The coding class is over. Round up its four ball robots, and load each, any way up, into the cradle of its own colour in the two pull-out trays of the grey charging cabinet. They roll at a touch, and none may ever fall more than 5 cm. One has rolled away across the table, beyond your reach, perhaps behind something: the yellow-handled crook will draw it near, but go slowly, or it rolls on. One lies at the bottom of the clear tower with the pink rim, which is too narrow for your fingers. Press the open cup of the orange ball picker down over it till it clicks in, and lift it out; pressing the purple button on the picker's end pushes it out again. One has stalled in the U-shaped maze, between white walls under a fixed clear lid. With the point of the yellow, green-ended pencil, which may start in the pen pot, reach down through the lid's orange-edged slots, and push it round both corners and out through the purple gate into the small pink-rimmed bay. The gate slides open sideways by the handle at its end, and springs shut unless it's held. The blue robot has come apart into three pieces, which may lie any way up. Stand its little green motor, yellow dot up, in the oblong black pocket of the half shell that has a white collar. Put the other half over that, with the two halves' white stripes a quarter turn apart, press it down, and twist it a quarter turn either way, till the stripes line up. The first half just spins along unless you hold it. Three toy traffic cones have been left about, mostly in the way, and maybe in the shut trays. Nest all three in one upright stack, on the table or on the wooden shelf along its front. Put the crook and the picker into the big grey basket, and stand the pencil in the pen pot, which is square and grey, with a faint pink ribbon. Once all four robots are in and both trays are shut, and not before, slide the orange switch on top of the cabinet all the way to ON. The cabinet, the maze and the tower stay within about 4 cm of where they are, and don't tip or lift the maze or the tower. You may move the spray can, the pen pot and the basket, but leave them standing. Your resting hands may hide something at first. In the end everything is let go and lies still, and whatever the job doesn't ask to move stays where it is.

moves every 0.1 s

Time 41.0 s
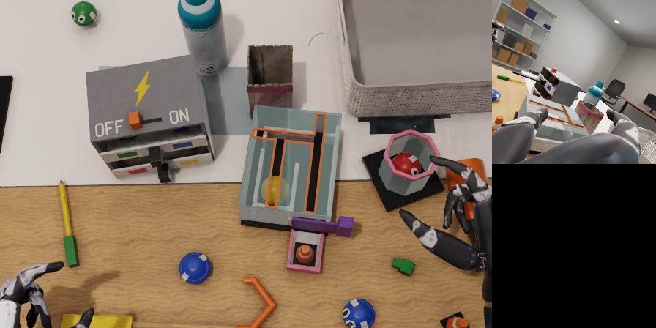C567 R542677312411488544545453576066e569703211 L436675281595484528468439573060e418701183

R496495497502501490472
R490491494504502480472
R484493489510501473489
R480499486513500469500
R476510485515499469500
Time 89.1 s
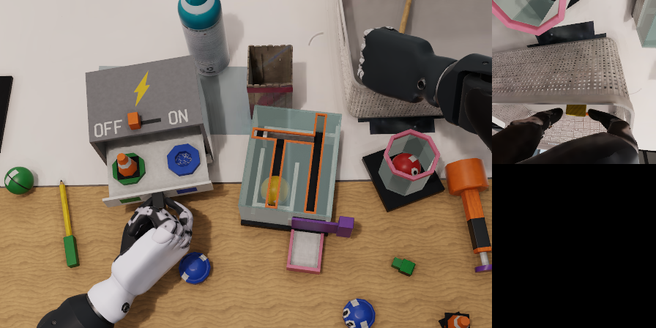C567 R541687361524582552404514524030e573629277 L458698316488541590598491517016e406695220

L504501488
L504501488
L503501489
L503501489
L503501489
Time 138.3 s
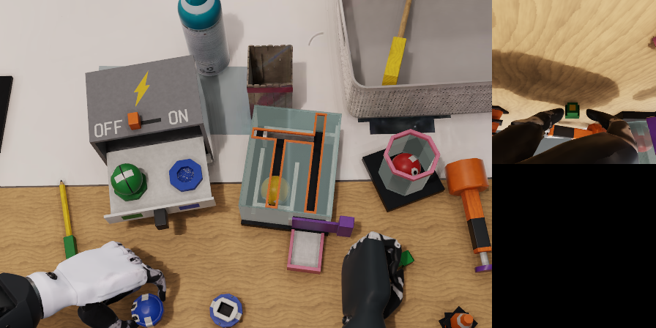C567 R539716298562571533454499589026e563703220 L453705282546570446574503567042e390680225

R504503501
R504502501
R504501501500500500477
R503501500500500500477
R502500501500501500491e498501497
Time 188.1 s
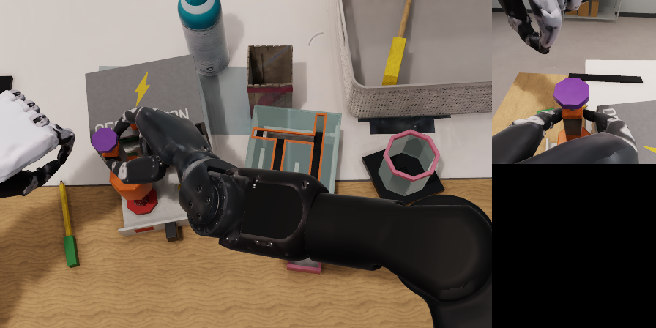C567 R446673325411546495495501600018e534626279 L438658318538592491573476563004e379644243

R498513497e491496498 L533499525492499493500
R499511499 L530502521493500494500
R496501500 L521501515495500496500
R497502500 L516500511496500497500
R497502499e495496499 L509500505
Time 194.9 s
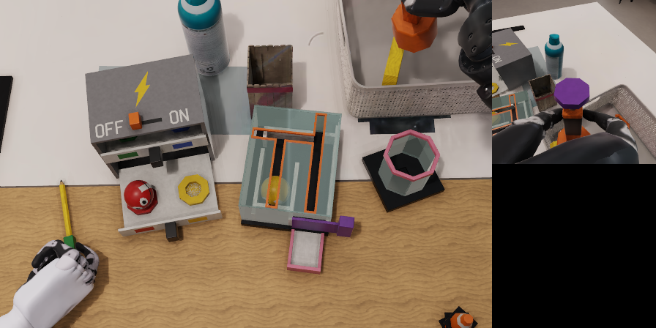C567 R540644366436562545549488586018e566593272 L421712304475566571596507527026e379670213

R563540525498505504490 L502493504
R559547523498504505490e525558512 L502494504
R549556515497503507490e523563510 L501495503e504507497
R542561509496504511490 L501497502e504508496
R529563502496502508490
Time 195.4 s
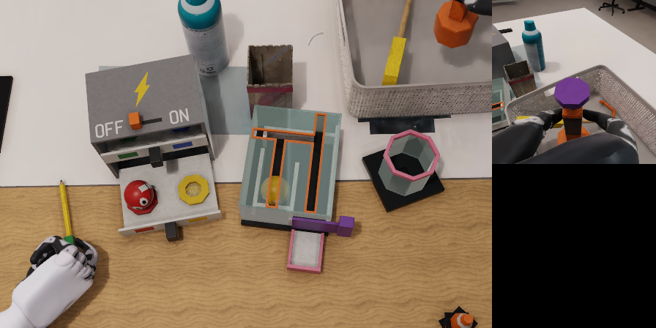C567 R561660375429552548552494585018e574616276 L421711305476565572596506527026e380671212

R518560498496502504490
R505558495496501501490
R501555495496500500490
R502541496497500500490
R503530496497501499490
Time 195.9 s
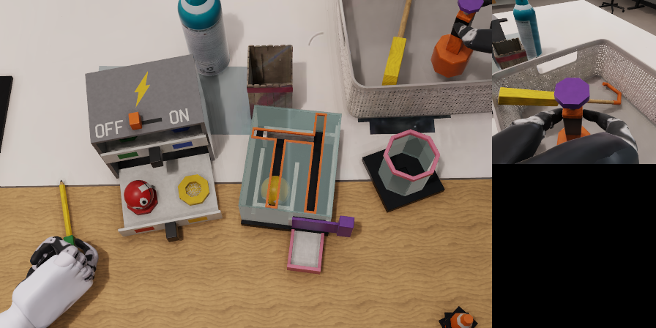C567 R563679375428551547553496585018e573633277 L421711305476565572596506527026e380671212

R503522496497501499490
R502516497
R503514497 Le503505497
R502512497 Le503505497
R502511497
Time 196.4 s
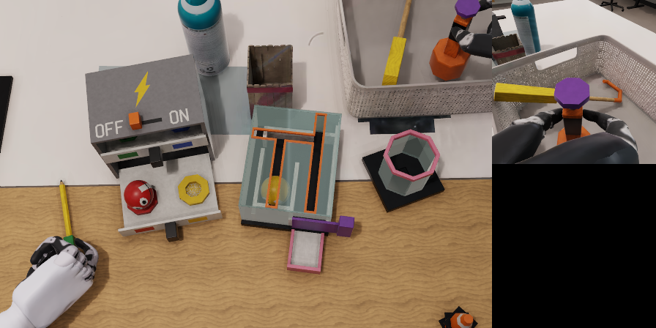C567 R563681375428551547553496585018e572636277 L421711305476565572596506527026e381673211

R503510496
R503509497
R503509497
R503510497
R502507497
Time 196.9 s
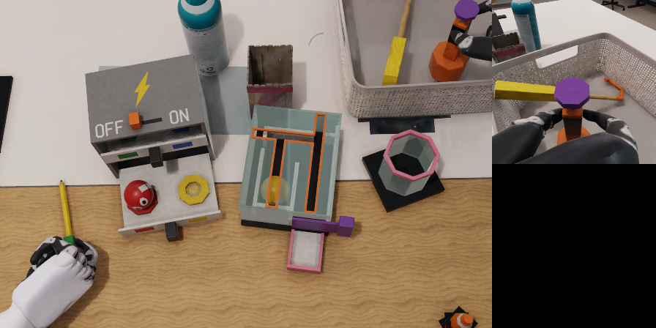C567 R563682375428551547553497585018e572637277 L421711305476565572596506527026e381673211

R502504498
R501502499
hold
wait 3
R501503500 L500506500
R500505500 L500510500
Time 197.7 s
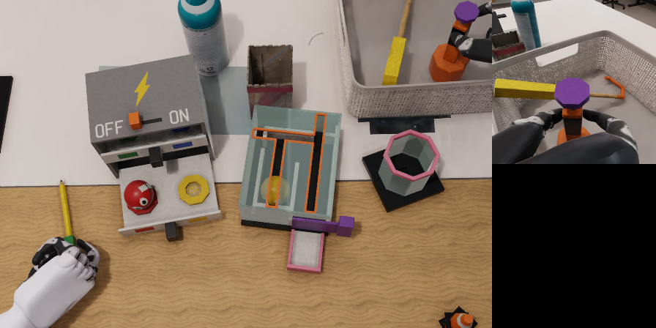C567 R563683375428551547553497585018e572637277 L421711305476565572596506526026e381673211

R500506500 L499512500
R497508499 L499510500
R498507499 L499509500
R499505499 L499508501
R499505500 L499508501
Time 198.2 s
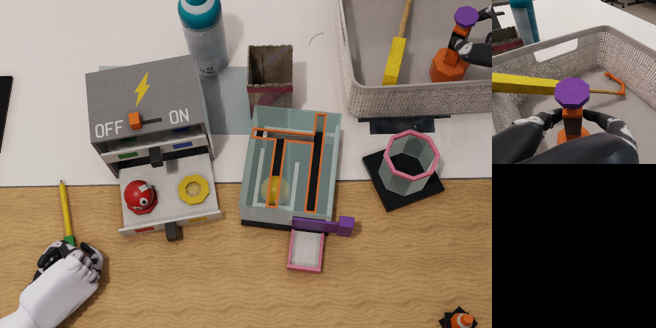C567 R564685374428552547554497584018e571640276 L421716305476566572596506526026e383676211

R498502500 L499507501e506508498
R497502500 L499505501e506508498
R498500500500499500527 L498503501500500499477
R499499500500499500527 L498502500500500500477
R499499500500500500516 L498501500500499500491
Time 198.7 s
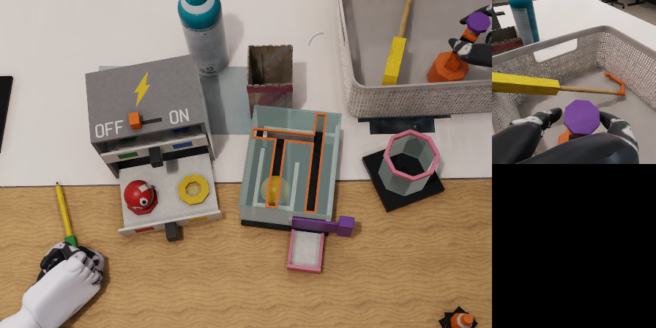C567 R564686374428552547553497585032e570641276 L422717305477565572597505525014e385678211

R497501500500500500505 L498501500
R498501499
hold
L499501500500500500504
R501498501
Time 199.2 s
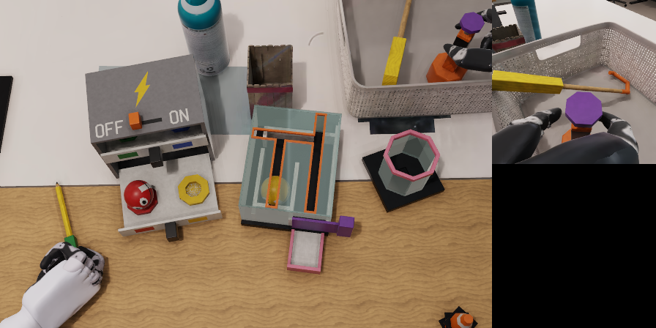C567 R562687374428552546553499585033e570641276 L422717305477565572597505525014e385678211

R501498501
hold
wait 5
R511491493 L499485499498499498500
R523481487 L497470497495498496500
R533469483502501499500 L506455496489496490500
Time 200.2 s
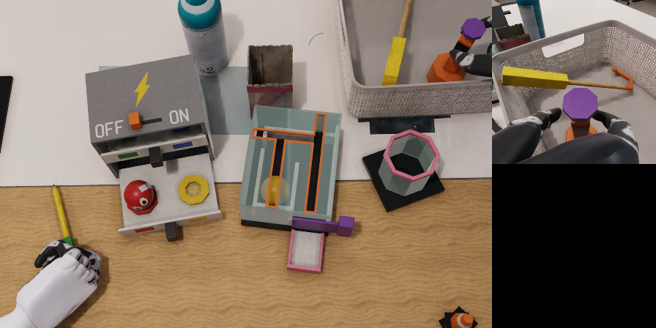C567 R566685370428552545553499585033e577633275 L421713304479573565596501529014e382675211

R536463482504503499500 L511446497484494485500
R509473468504501500500 L528442499484496485500
R485483456504500501500 L537441503485496486500
R467495449502496503495e529474480 L546443507487497487500e495477541
R460503450501493503495e523489484 L550444510489497488500e500477551
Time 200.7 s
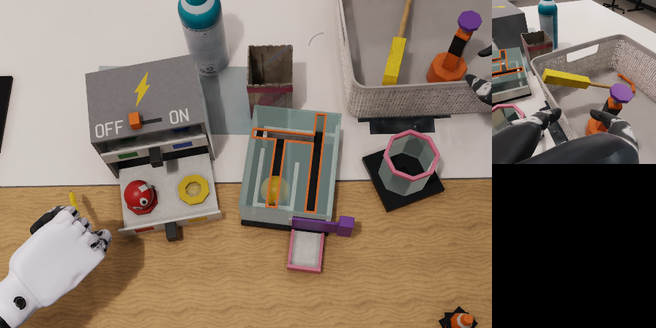C567 R562677353428550548551492585033e592615268 L435691303496594534589488544014e379666221

R463511452499493504500 L551447512489497490500
R466518451498493503500 L553449514489498489500
R463520452498491502500 L558451515490498488500
R460522452497489503500 L559453515490497488500
R461524453497489503500e507522498 L561456515488497487500
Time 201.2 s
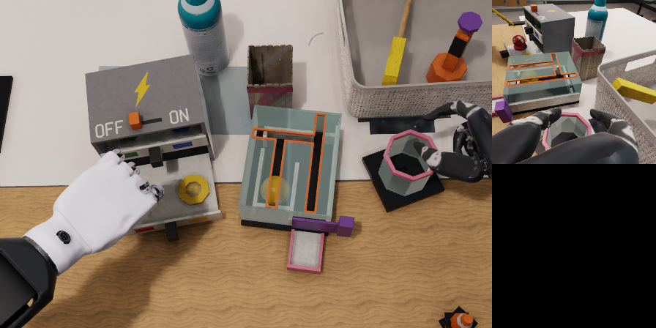C567 R544683332420547537538493592033e595616265 L458673307512599508582486556014e390662247

R461525454497488503500e507527498 L562458515487497487500
R464528454495488503500 L562463516486497486500
R467530455495488503500 L563466515484497486500
R471525463496489502500e500526500 L562476516480495484500
R478521471497492502500e502525498 L561483517477494482500
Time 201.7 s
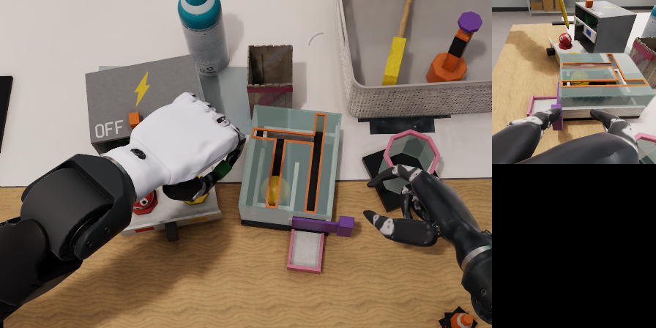C567 R528692313412544519520498598033e596627265 L486660315536591478572488568014e413658270

R487515481498495501500 L547499513478495483500
R490513485497496501500 L532511509480495486500
R494507492 L516515505488497492500
R497503496 L506512502496499497500
R499501497e505507496 L502507499
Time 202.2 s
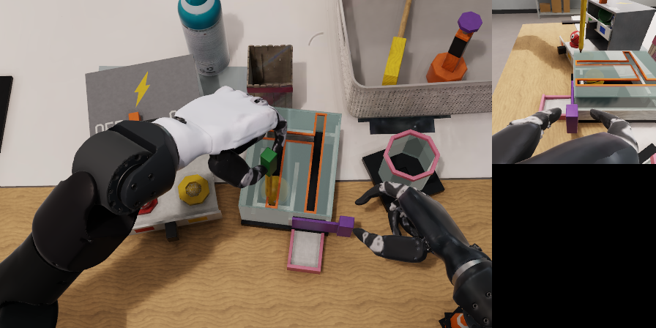C567 R525695309411544514515500599033e596631265 L497665318550577461567495575014e425662273

R499501498e505507496 L501504499
R500503497 L501503500
R502503498
hold
hold
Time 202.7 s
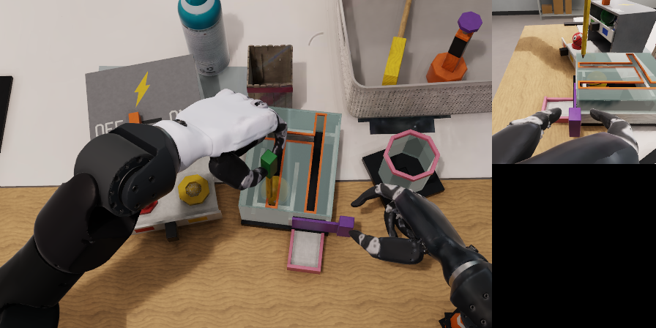C567 R524696309411543513515500599033e597632264 L497666318550577461567495574014e425663273

L501499499
hold
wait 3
L502501500
L503503500
L502505500
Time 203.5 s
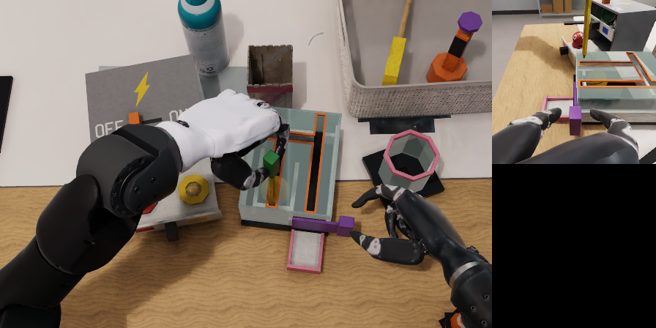C567 R524696309411543513515500599033e597633264 L498666318550577461567494574014e425664272

L501507501
L500508501
L500510501
L499507501
L499507500
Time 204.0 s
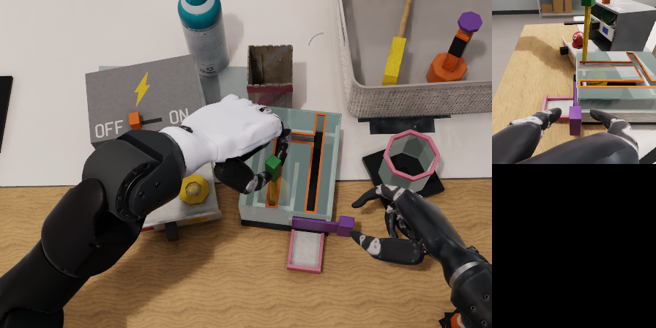C567 R524696309411543513515500599033e597633264 L498669318550577461567493574014e426666271

L499507501e505508497
L499507501e506508497
L500507499
L499508500
L500507500
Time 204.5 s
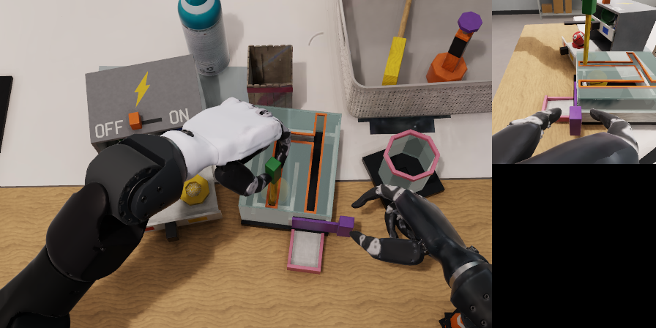C567 R524696309411543513515500599033e597633264 L498671318550577462567493574014e427668270

L500505500
L500504500
L500504500
L500504500
L500504500
L499504500
L500504500
L500504500
L499500499
L499497499
L498498500
L497499500
L496500500
L495500500
L496502501
L498504501
L499504500
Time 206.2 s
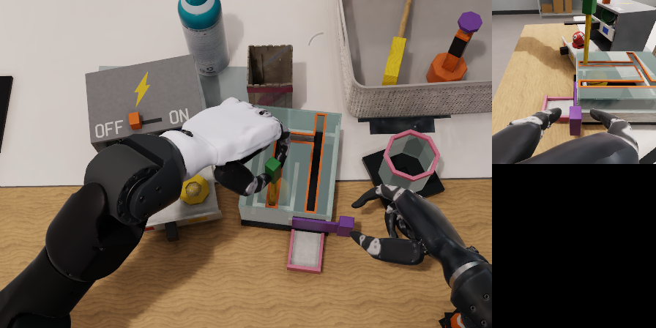C567 R524696309411543513515500599033e597633264 L498671318551577462567492573014e427669270

L499505499
L499506499
L498505500e503504498
L498505500
L498505500
L498505500
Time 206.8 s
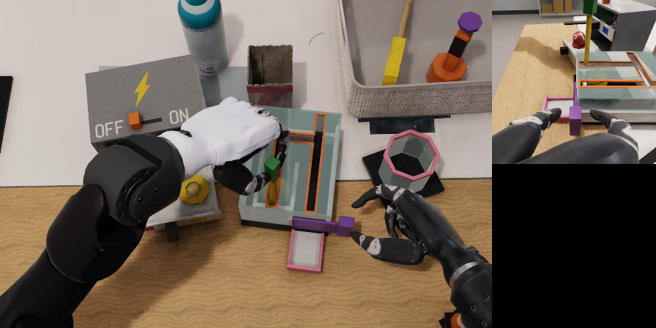C567 R524696309411543513515500599033e597633264 L498671318551577462567491574014e427669270

L498505500
L498505500
L498504500
L498500500
L497496500
L496497499
L496498500
L496499501
L495500501
L496501501
L497502502
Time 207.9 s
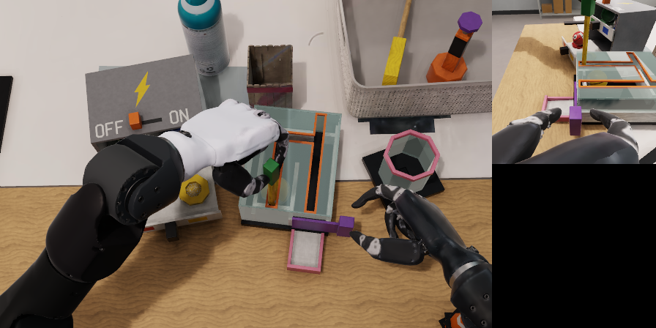C567 R524696309411543513515500599033e597633264 L497672318550577461568493573014e427669270

L498503501
L499503500
hold
hold
L498499502
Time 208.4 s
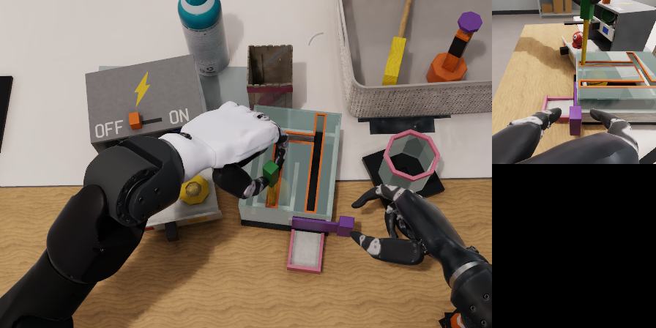C567 R524696309411543513515500599033e597633264 L497673317550577460567494574014e427670269

L498499502
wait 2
L500509501
L500518500
L500524501
L499525501
L501515507
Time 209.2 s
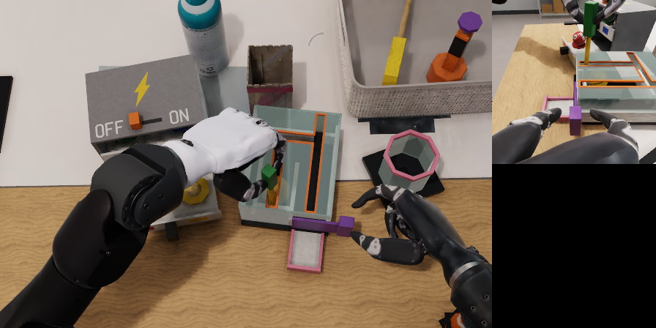C567 R524696309411543513515500599033e597633264 L497681319550577461567493574014e427673267

L502505512
L503500515
L503497516
L504497515
L504497515e512494507
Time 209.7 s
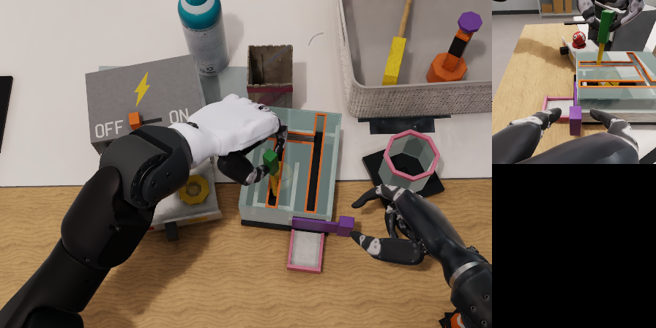C567 R524696309411543513515500599033e597633264 L497683326549578461567495574014e430671269

L504497516
L504498515
L504497514
L504497512
L503496510
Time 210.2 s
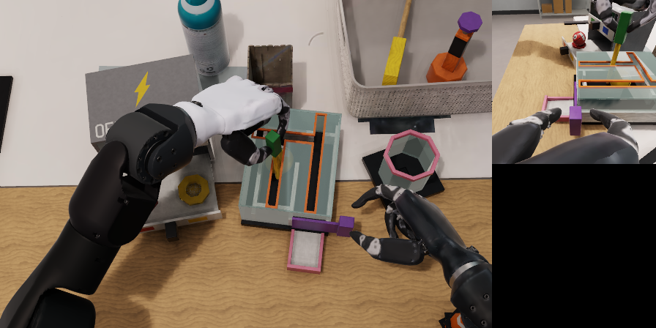C567 R524696309411543513515500599033e597633264 L498683332549578461567495574014e434668272

L503497506
L503497506
L503497506
L503497507
L503497508
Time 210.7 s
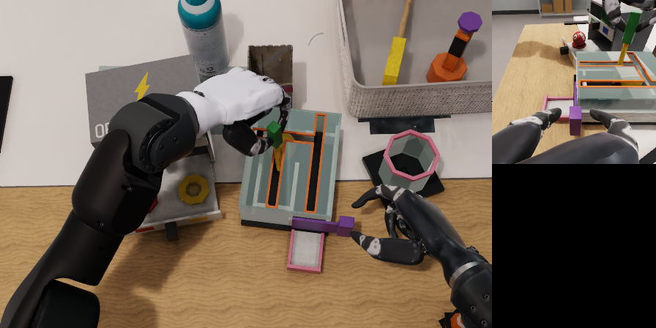C567 R524696309411543513515500599033e597633264 L499683336549578461567495574014e435666274

L502497505
L502497502
L502497500
L502498500
L502498500
L502498500
L501498500
L501499500
L501499499
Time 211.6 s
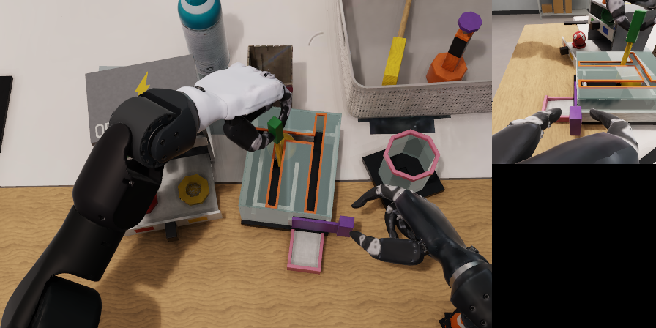C567 R524696309411543513515500599033e597633264 L499682337550578461567494574014e436665274

hold
L501491498501500502500
L500482497502499503500
L500474498504499504500
L501472499504499504500
L503481507503500502500
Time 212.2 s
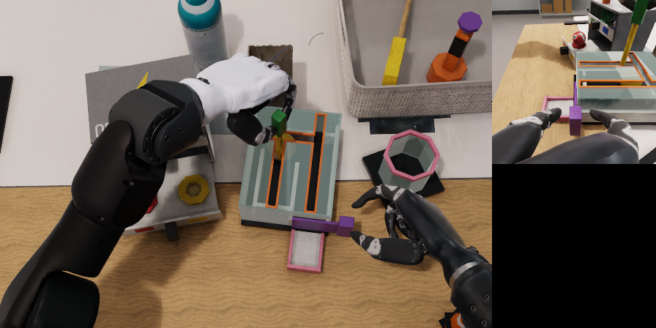C567 R524696309411543513515500599033e597633264 L500674336547580464566494575014e437662276

L504491514
L502499519
L502501519
L502499512
L501499504
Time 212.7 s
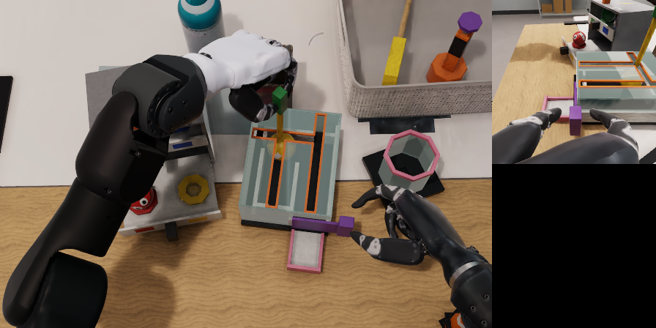C567 R524696309411543513515500599033e597633264 L501673343547581465566494575014e440656279

L495499501
L489500501
L486500501
L483501502
L481501502
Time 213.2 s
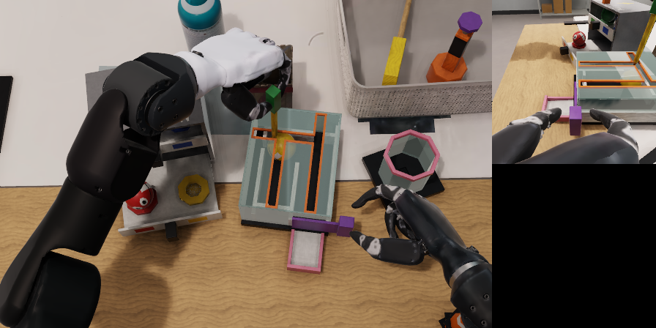C567 R524696309411543513515500599033e597633264 L498672343547581465567494574014e438656279

L480502502
L485505502
L490508502
L495513500
L497516500
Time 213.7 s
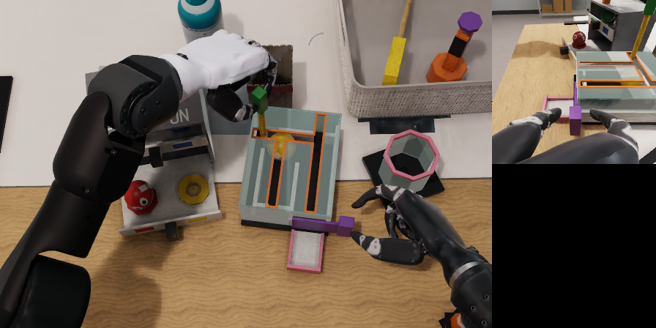C567 R524696309411543513515500599033e597633264 L494674343547581465567493574014e435657278

L498516499
L498511500
L498509500
L498509500
L499511500
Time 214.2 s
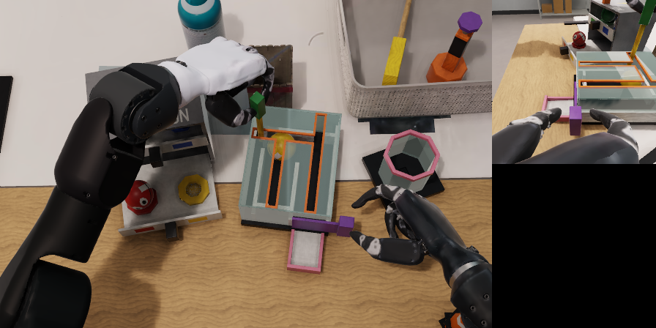C567 R524696309411543513515500599033e597633264 L493678344548581465566493575014e435659277

L499512500
L499511499
L499508499
L499505500
L499503500
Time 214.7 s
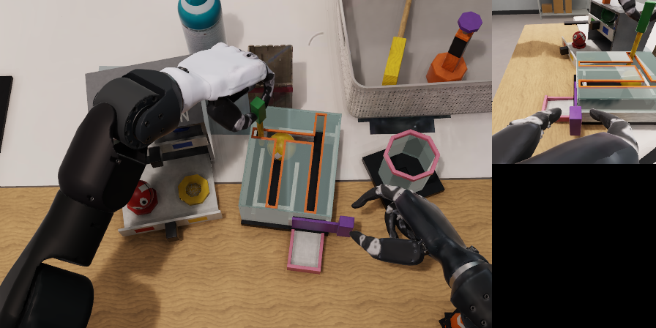C567 R524696309411543513515500599033e597633264 L493681344548581465566493575014e435660277

L499502500
L499502500
L499502500
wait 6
L504500499
L509500499
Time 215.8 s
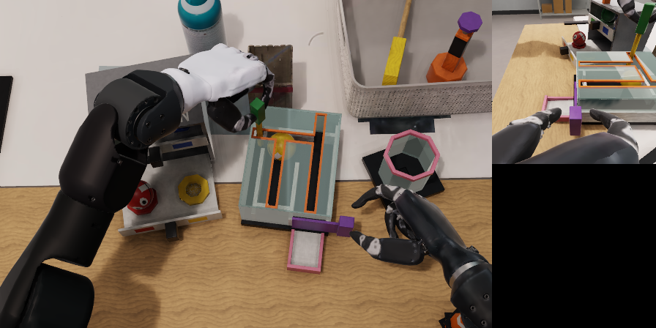C567 R524696309411543513515500599033e597633264 L493682343547581465566494575014e435661277

L513500498
L514499498
L515498498
L515497499
L516497498
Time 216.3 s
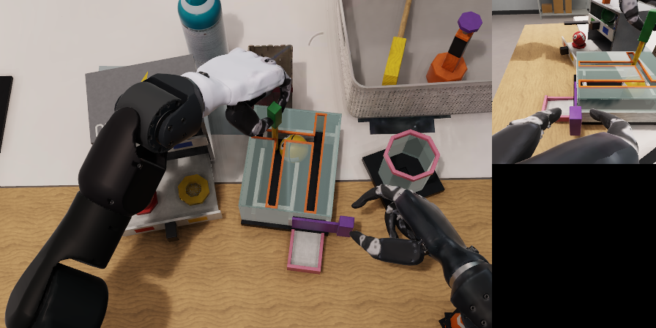C567 R524696309411543513515500599033e597633264 L499682342546581465566495575014e439661277

L517497498
L517498498
L516498498
L515498499
L515498499
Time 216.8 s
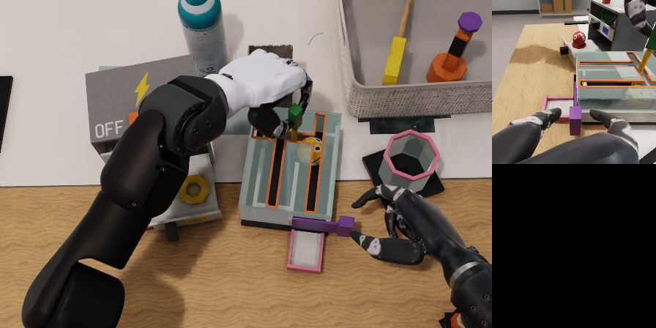C567 R524696309411543513515500599033e597633264 L506682341546581465567494574014e443661277

L510499499
L505499500
L500490501500499499500
L498480501
L499474501
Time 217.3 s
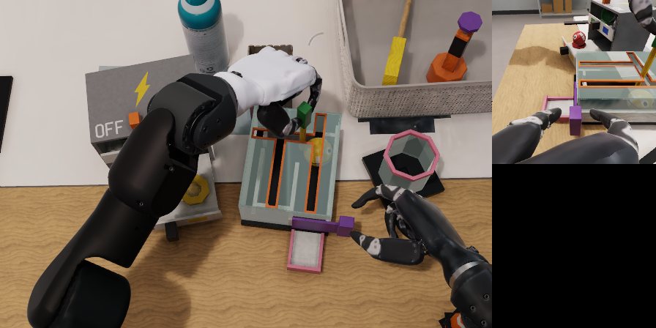C567 R524696309411543513515500599033e597633264 L509679341547581465567494574014e445660278

L500470501
L506481501
L513491500
L517498498
L520499497
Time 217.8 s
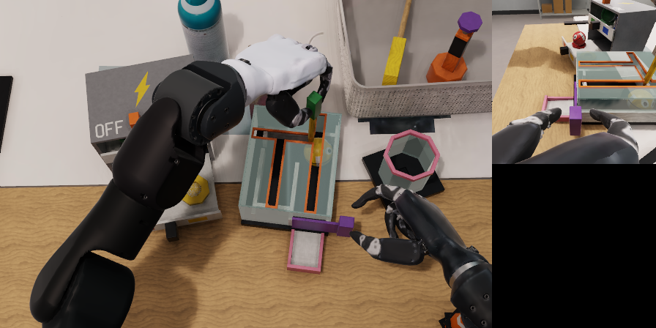C567 R524696309411543513515500599033e597633264 L512673340547581465566493574014e447657279

L513499498
L505499500
L501498505
L502497509
L503497512
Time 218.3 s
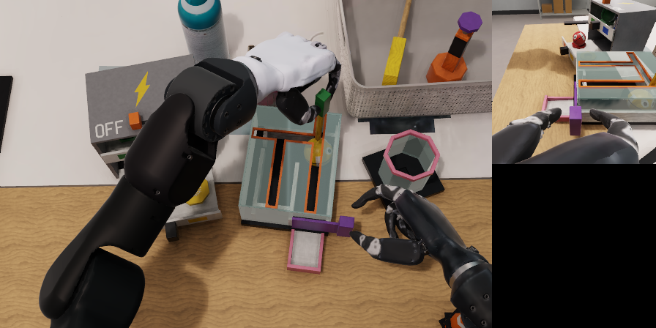C567 R524696309411543513515500599033e597633264 L514674342547581465566494575014e450655280

L503496513
L503497514
L503496516
L502500511
L501504505
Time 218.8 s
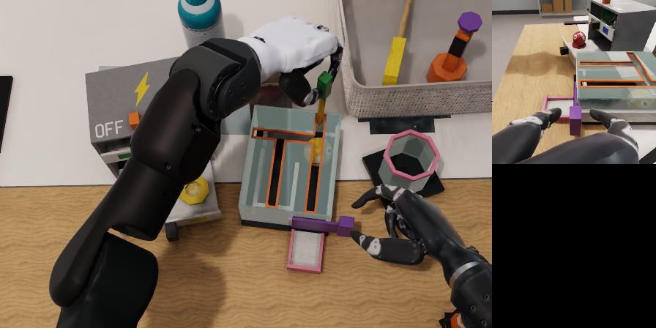C567 R524696309411543513515500599033e597633264 L515674348547581466566494575014e454650282

L500510501
L500513499
L500513499
L500510499
L500507499
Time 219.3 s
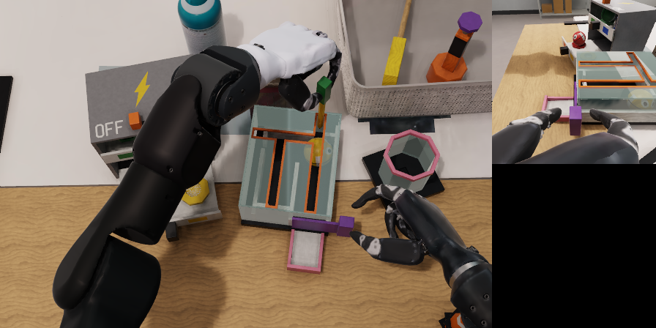C567 R524696309411543513515500599033e597633264 L515678348547581466566493575014e455651281

L501507499
L501508500
L501509500
L500509499
L500506499
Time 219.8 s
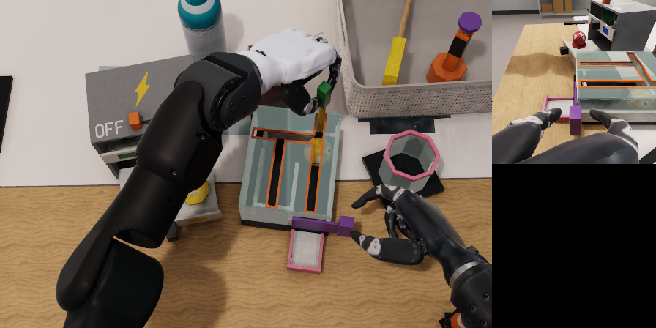C567 R524696309411543513515500599033e597633264 L515681348548581466566493575014e455652281

L500503499
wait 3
R497505502
R495509504501500500500
R495510503
R493509501
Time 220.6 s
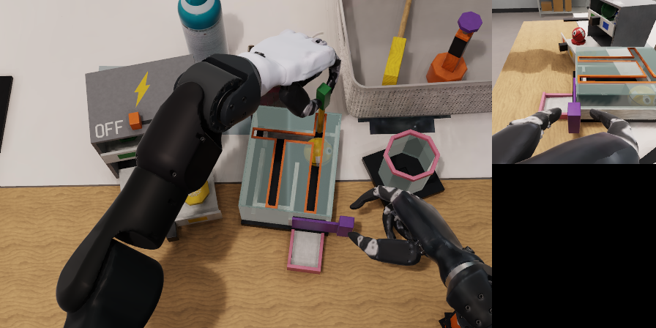C567 R523699309411544513515500599033e596635265 L515682348547581466566493575014e455653280

R493507501
R493506501e499513499
R493506501e500514498
R497507500
R498508499
